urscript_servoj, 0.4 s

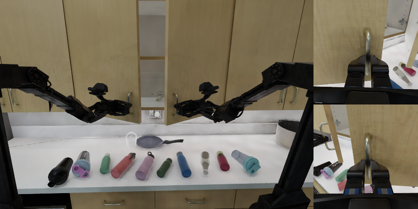R joints 8 -7 40 -47 -42 37, 449 -131 425, 81 58 -2, 58 -81 0, 7. L joints -12 1 31 42 -43 -33, 481 90 427, 78 -63 1, -63 -78 0, 8. Camera -286 13 627, 96 -7 -25, -7 -100 0
servoj([0.1341, -0.1199, 0.6942, -0.8129, -0.7403, 0.6391]) # right
rq_move(228) # right
servoj([-0.2121, 0.0201, 0.5432, 0.7254, -0.7420, -0.5757]) # left
rq_move(226) # left

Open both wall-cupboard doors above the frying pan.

servoj([-0.0066, -0.2759, 0.8539, -0.9579, -0.8373, 0.7454]) # right
rq_move(249) # right
servoj([-0.1115, -0.1224, 0.7087, 0.8447, -0.8190, -0.6573]) # left
rq_move(249) # left
